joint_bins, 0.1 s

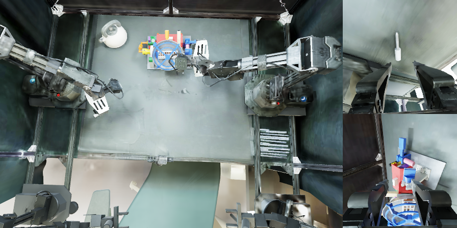R joints -3 -2 36 -61 49 29, 161 -110 139, 68 30 -66, -69 -3 -72, 41. L joints -15 -18 53 -16 60 -42, -102 305 74, -21 13 -97, -81 -58 10, 40. Camera -291 -28 1016, 18 0 -98, 4 -100 0

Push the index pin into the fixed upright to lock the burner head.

128 128 128 128 128 128 164 126 130 128 128 128 125 157
